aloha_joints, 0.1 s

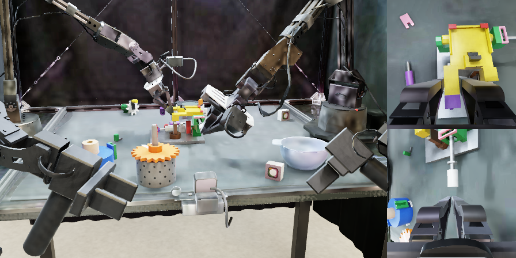R joints 30 13 26 -58 43 -11, -104 -40 79, 34 57 -75, 0 -79 -61, 0. L joints 16 5 30 -23 26 36, 90 41 80, -2 -54 -84, -100 4 0, 16. Camera -1022 106 369, 95 -11 -30, -12 -99 0
[0.279, 0.083, 0.525, -0.394, 0.455, 0.620, 0.26, 0.515, 0.230, 0.458, -1.011, 0.745, -0.195, 0.00]

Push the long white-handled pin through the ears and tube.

[0.279, 0.083, 0.525, -0.394, 0.455, 0.620, 0.00, 0.495, 0.209, 0.479, -1.017, 0.730, -0.202, 0.00]
